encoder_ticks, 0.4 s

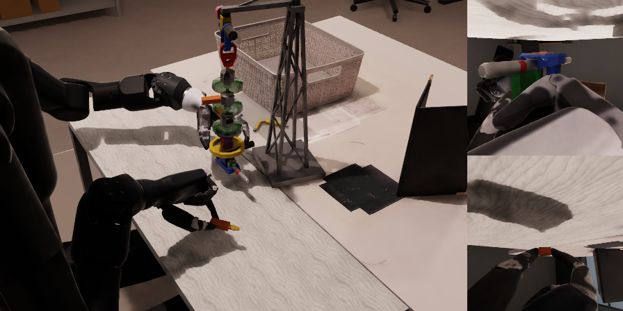R joints -9 -22 40 -43 -122 -20 63, 340 -158 45, 55 -54 -64, 71 70 2, 15, tips 6 97 169, 9 138 178, -12 101 122, -23 102 121, -37 101 123. L joints -40 24 -32 17 -11 1 -33, 452 11 86, -46 -88 -9, 88 -46 3, 72, tips 29 91 164, 30 182 167, 30 111 106, 50 114 101, 65 118 97. Camera 47 -779 683, 39 72 -58, 88 -48 -1
1944,1796,2508,1559,659,1823,2763,15,6,97,169,9,138,178,-12,101,122,-23,102,121,-37,101,123,1595,2320,1681,2239,1920,2063,1676,72,29,91,164,30,182,167,30,111,106,50,114,101,65,118,97

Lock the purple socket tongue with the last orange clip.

1790,1731,2569,1511,810,1815,2757,0,6,97,169,8,138,178,-12,101,122,-23,102,121,-37,101,123,1595,2320,1681,2239,1920,2063,1676,56,29,90,164,30,181,167,30,111,106,50,114,101,65,118,97
